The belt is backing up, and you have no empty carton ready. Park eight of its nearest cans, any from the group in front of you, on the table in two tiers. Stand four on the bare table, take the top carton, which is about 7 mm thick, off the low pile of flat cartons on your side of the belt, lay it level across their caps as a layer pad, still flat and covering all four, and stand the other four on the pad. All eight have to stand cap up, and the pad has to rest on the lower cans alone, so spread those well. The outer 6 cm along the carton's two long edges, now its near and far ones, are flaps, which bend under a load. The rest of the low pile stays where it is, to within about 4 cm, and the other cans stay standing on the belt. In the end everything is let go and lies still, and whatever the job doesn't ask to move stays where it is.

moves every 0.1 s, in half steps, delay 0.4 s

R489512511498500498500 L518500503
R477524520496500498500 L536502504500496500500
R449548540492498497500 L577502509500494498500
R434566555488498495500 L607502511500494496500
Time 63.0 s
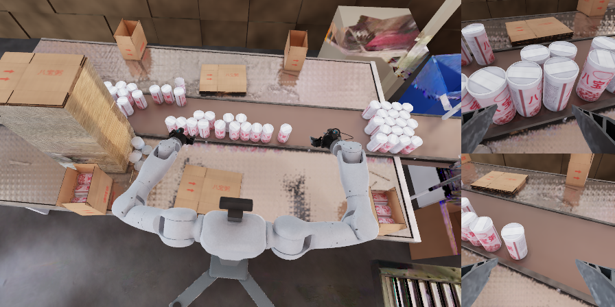C563 R618775420475560576596503529082e625739293 L445802439527555579594502466082e397759316

R410578568486498497500 L633502513502494496500
R405582575486498497500 L641502514502494496500
R408574566488496497500 L631500511500496494500
R422562557490496497500 L607500513500494496500
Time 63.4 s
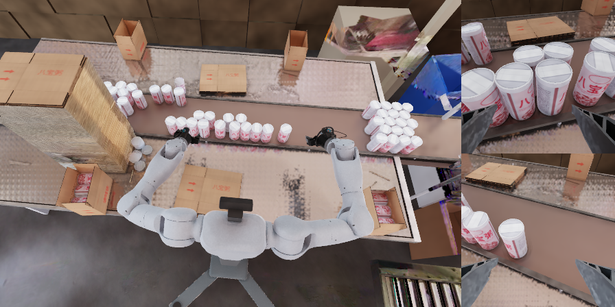C563 R613783425478564573596501528082e623744300 L453803441523556580596503471082e403765320

R447540542492498499500 L573502509
R462526529494500498500 L554502504
R483510515 L522500504
R490504505e500490506 L508500501
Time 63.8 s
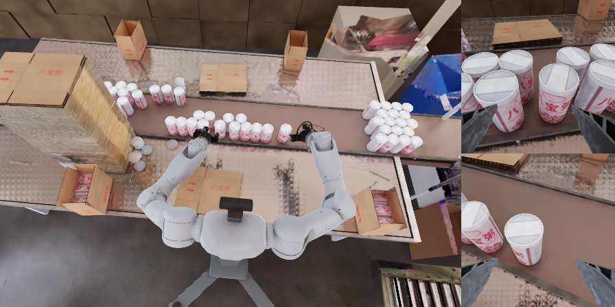C563 R597799438480572566596500529082e614753316 L478803443519555581597501477082e417776329

Re504488502
R506498502
R504496502
hold
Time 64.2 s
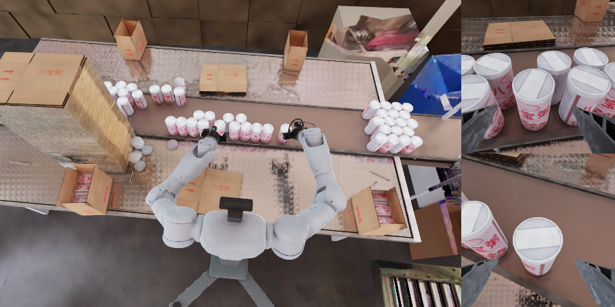C563 R590804443480574564596500530082e609755324 L487804444519555582597500477082e424779332

hold
hold
hold
R497512510 L503506512
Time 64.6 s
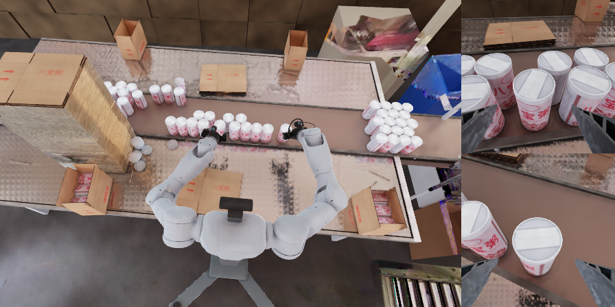C563 R591804443480575564596500529082e609753324 L487804444519555582597500477082e424779332

R494526522 L506514524
R484542535 L509524538
R479548546 L511532549
R481542539 L512534551
R482530529 L512532551
R489514517 L509524540
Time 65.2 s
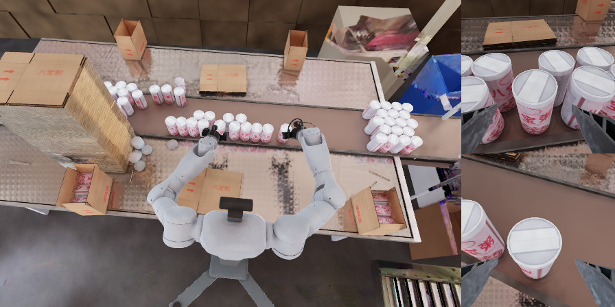C563 R591807446481574564596500529082e607754327 L487806448519555582597501477082e426778334

R492504507 L506516530
R498498502500498500460 L505506516500498498460
R500500500500498500460 L502500504500498498460
R500500500502500500460 L502498500500500498460
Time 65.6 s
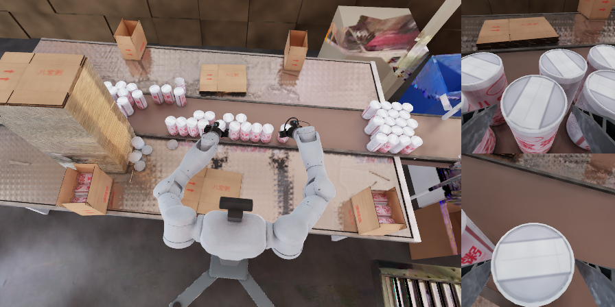C563 R589814452481575564596500529082e600755334 L489812457519555582597500477082e432777340

R498500500500500500460 L502500500500500500460
R498482498500500500460 L502482498502500500460
R500464498500500500460 L500462498502500498460
R502438494 L499432492
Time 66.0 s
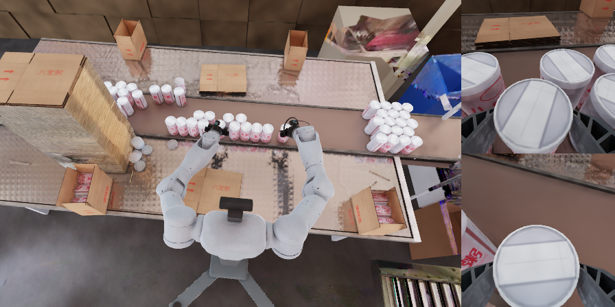C563 R588815453480575564595500530062e599755335 L490814460518555582598500478062e435776342

R505418492 L497410486
R514432467504496502490 L493410458504504498490
R520454446504492502490 L487424433504508500490
R522486404502490500490e574482411 L494444412502510500490
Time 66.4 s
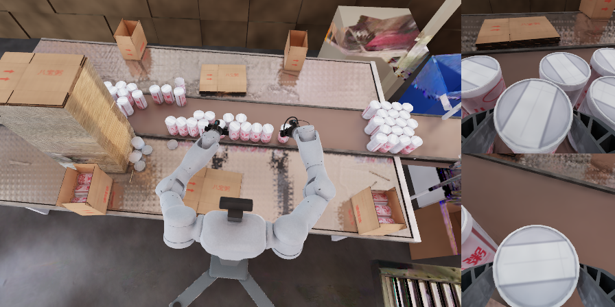C563 R588812451481576562596500530062e601754333 L489811459518556581598500478062e434776341

R514502377500488498490e579476388 L505450403502512498490
R510514359500486496490 L541462395502516498490e454496465
R506518355500484498490 L567474391502518500490e468494478
R502520354498484498490 L595488393502520500490
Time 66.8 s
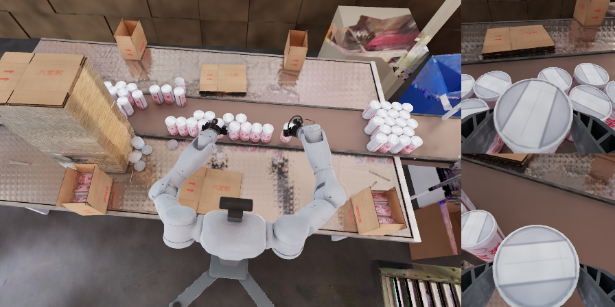C563 R589801443477574563594501533062e609751324 L488796449520555581597500475062e427775337

R502518354498486498490 L605496399502520500490
R500518354500486498490 L613500398500522498490e520512503
R500520350498486496490 L613498398502522498490e523508510
R500520354498486498490 L610494402504522498490
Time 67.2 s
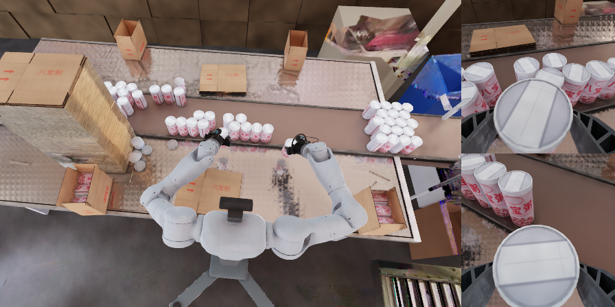C563 R588803420471574561590501543062e622746304 L494791430528556578594500467062e419776331

R499518362498486498490 L613494400502522498490
R502524386496488496490 L611496400500522498490
R500526410496492498490 L613496396500522496490e556512520
R500538448 L606498403500520498490e556506522
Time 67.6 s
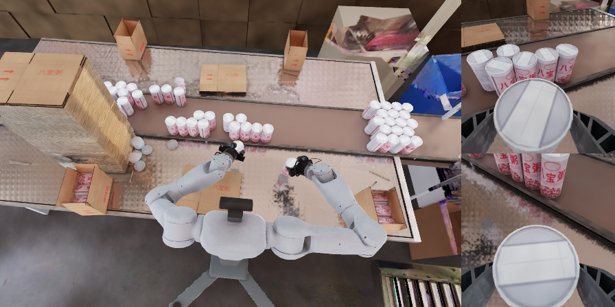C563 R586806388463573557584500554062e626730281 L518792408539555574588501453062e424779331

R500550476 L602498407502520498490
R500544494 L581516426502516498490
R496536498 L562538444500512498490
R498518500 L536572467498506500490
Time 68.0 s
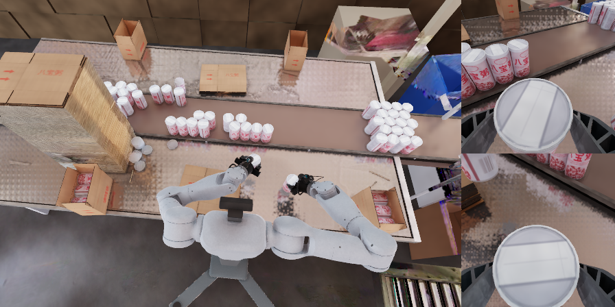C563 R586810369460574554580500560062e625718271 L537792390548555568582500442062e434783333

R498506500 L519592481e489502493
R498498502502498500520 L503596492e481500491
R498498500502498500520 L498586496
R500498500500500500517 L498560500
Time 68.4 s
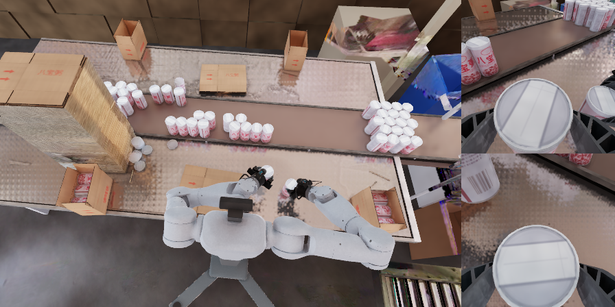C563 R586819366460575553580500560062e625721273 L553796376556554563575501433062e443786334

L498542498
L502516500
L500504498
L502496500500502498520
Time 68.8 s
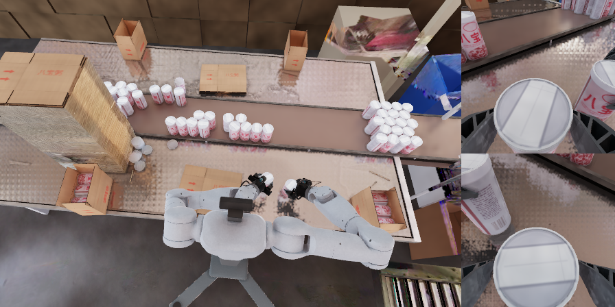C563 R586819366460574553580500560080e625721274 L556815373556555562574500433062e441787332

L502496500500502498520
L502496500502500498517
hold
hold
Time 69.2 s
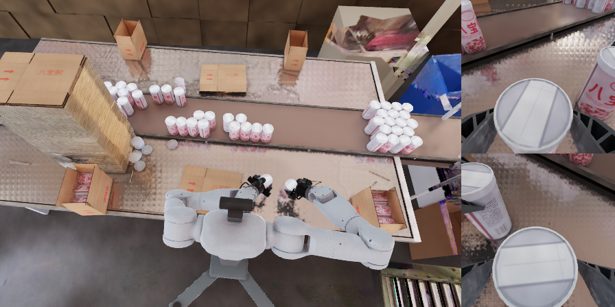C563 R586819366460575553580500560081e625721274 L556819373556555562574500433062e441787331

hold
hold
R498484500 L500484498
R498468500 L500466498
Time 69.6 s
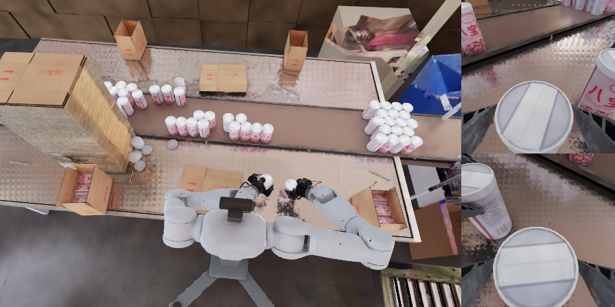C563 R586819366460575553580500560081e625721273 L556819373557554562574500432081e441787331

R500446506 L498444504
R503434508 L499430510
R498446528 L486442531498500500500
R495464546504498500500 L473462548498498502500
R481478577 L449478582498496504500
R479488602502496500500 L437484601494496506500
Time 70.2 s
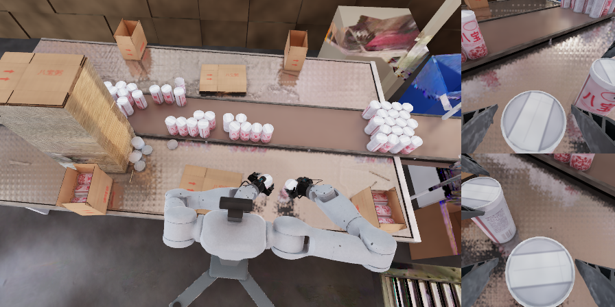C563 R585812365459575552580501560081e625718272 L555812373556555561574500432081e441786332

R466488623504494502500 L420486624495492508500
R461488635504496502500 L418484626495492508500
R457488639504496504500 L416486628495492508500
R455484641504494504500 L417486630495494508500
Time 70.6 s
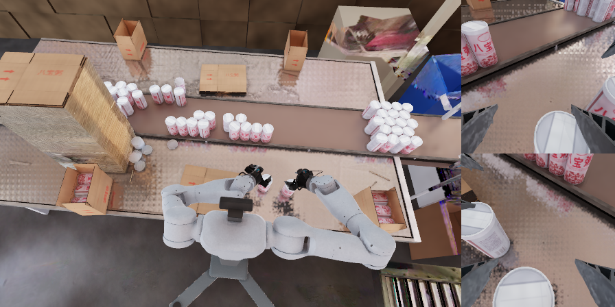C563 R584807375460576552579501561081e625723275 L549805383556558559573499432081e437782336

R457484641504494504500 L415490630493494509500e473432540
R455482641504496504500 L415490630493492509500e481428541
R459486633 L414492628495492510500
R459486629502496502500 L418496622495492510500
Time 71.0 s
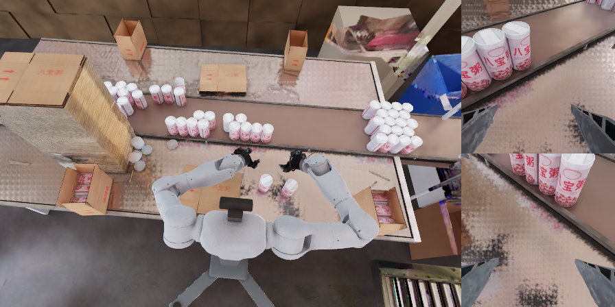C563 R578806400459576550577500563081e624741294 L534803406551565557575499434081e430772342

R465486607 L429498605497494508500
R470486588502496500500 L442500588496494506500e512446529
R478490566 L458500561496496504500e510454523
R484492553 L469496544
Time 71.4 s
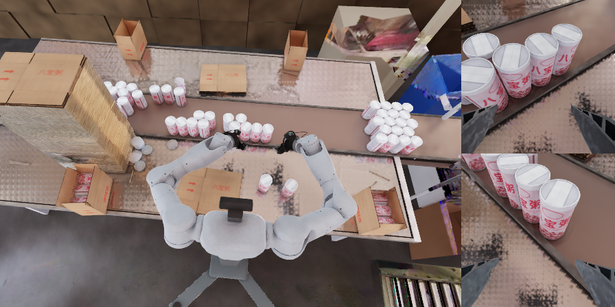C563 R572805426457575550576501565081e614750317 L519802431546571554577499437081e427760349

R490494531 L486496523
R495496512 L493498511
R500498504 L498498504
L498498504
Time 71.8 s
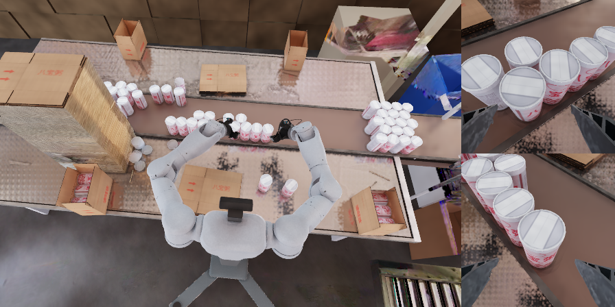C563 R568804441455575549574501567081e604750332 L509803445542574553579499438081e429752354

hold
hold
hold
hold
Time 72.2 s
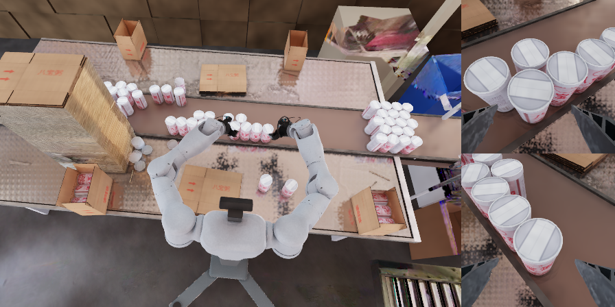C563 R567803444455575549574501567081e601749335 L507803447542574553579499439081e429751355

hold
R493512509 L507512510
R485524515 L513526517
R474540524 L522542527
R468552530 L526552534
R468546524 L522544529
R473534518 L515532521
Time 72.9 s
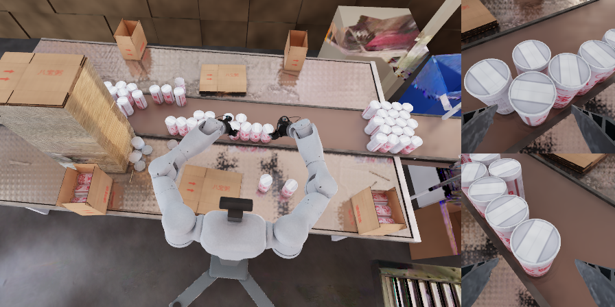C563 R567804445456575550574500567081e600749336 L508803448542574553579500439081e430751355

R487516509500498502460 L507514512498498502460
R494504502500500500460 L502504502498498502460
R500500500500500500460 L500500500500500500460
R500500500500500500460 L500500500500500500460
